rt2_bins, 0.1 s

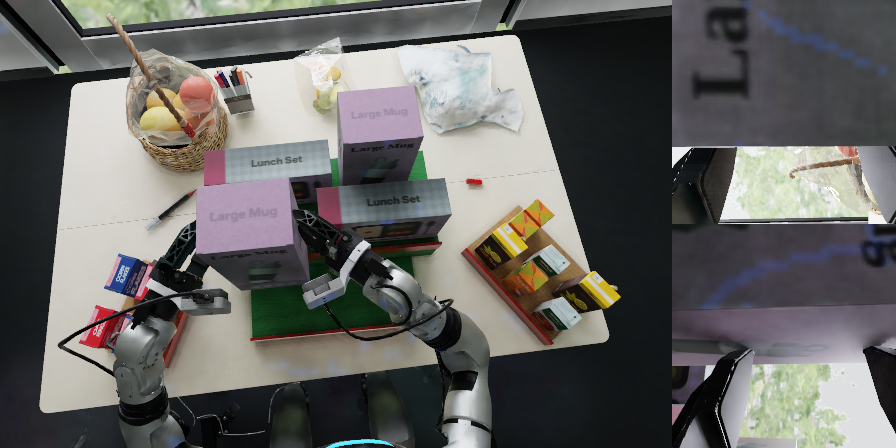R 374 47 339, 65 76 -4, 4 1 100, 62. L 372 188 339, 86 -51 -3, -4 -1 -100, 62. Camera 177 5 926, 31 -1 -95, -9 -100 -1

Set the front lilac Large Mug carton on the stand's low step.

0 121 127 127 128 128 129 62 121 128 127 129 128 127 63
